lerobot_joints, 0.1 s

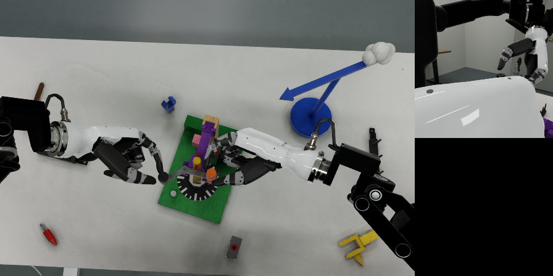R joints 52 -31 40 93 -53 26 2, 345 14 263, -53 85 1, 85 53 3, 23, tips -42 131 183, -42 175 195, -48 131 147, -67 136 137, -87 143 129. L joints -101 53 19 -87 -5 -35 23, 340 100 260, -48 -86 -18, 71 -26 -65, 22, tips 18 112 196, 17 170 199, 28 130 154, 49 134 148, 71 139 144. Camera 195 9 956, 30 2 -96, 6 -100 0
{"right_j1.pos": 52.3, "right_j2.pos": -30.8, "right_j3.pos": 39.8, "right_j4.pos": 92.7, "right_j5.pos": -53.0, "right_j6.pos": 25.5, "right_j7.pos": 1.6, "right_grip.pos": 24, "right_thumb_x.pos": -41.8, "right_thumb_y.pos": 131.3, "right_thumb_z.pos": 182.9, "right_index_x.pos": -42.4, "right_index_y.pos": 174.8, "right_index_z.pos": 195.3, "right_middle_x.pos": -47.6, "right_middle_y.pos": 131.2, "right_middle_z.pos": 147.2, "right_ring_x.pos": -67.4, "right_ring_y.pos": 135.6, "right_ring_z.pos": 137.1, "right_little_x.pos": -87.3, "right_little_y.pos": 143.1, "right_little_z.pos": 129.5, "left_j1.pos": -101.3, "left_j2.pos": 52.6, "left_j3.pos": 19.0, "left_j4.pos": -86.5, "left_j5.pos": -4.5, "left_j6.pos": -35.1, "left_j7.pos": 22.6, "left_grip.pos": 22, "left_thumb_x.pos": 17.7, "left_thumb_y.pos": 112.1, "left_thumb_z.pos": 195.6, "left_index_x.pos": 16.6, "left_index_y.pos": 170.2, "left_index_z.pos": 199.3, "left_middle_x.pos": 27.6, "left_middle_y.pos": 129.6, "left_middle_z.pos": 154.0, "left_ring_x.pos": 49.1, "left_ring_y.pos": 133.6, "left_ring_z.pos": 148.4, "left_little_x.pos": 70.7, "left_little_y.pos": 138.8, "left_little_z.pos": 144.4}

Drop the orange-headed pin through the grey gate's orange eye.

{"right_j1.pos": 52.8, "right_j2.pos": -31.1, "right_j3.pos": 40.2, "right_j4.pos": 92.8, "right_j5.pos": -52.1, "right_j6.pos": 25.8, "right_j7.pos": 1.1, "right_grip.pos": 39, "right_thumb_x.pos": -41.9, "right_thumb_y.pos": 130.0, "right_thumb_z.pos": 183.5, "right_index_x.pos": -42.2, "right_index_y.pos": 176.2, "right_index_z.pos": 195.4, "right_middle_x.pos": -47.6, "right_middle_y.pos": 131.2, "right_middle_z.pos": 147.2, "right_ring_x.pos": -67.4, "right_ring_y.pos": 135.6, "right_ring_z.pos": 137.1, "right_little_x.pos": -87.3, "right_little_y.pos": 143.1, "right_little_z.pos": 129.5, "left_j1.pos": -101.3, "left_j2.pos": 52.6, "left_j3.pos": 19.0, "left_j4.pos": -86.5, "left_j5.pos": -4.6, "left_j6.pos": -35.1, "left_j7.pos": 22.6, "left_grip.pos": 20, "left_thumb_x.pos": 17.7, "left_thumb_y.pos": 112.6, "left_thumb_z.pos": 195.6, "left_index_x.pos": 16.5, "left_index_y.pos": 170.5, "left_index_z.pos": 199.3, "left_middle_x.pos": 27.6, "left_middle_y.pos": 129.6, "left_middle_z.pos": 153.9, "left_ring_x.pos": 49.1, "left_ring_y.pos": 133.6, "left_ring_z.pos": 148.4, "left_little_x.pos": 70.7, "left_little_y.pos": 138.8, "left_little_z.pos": 144.4}
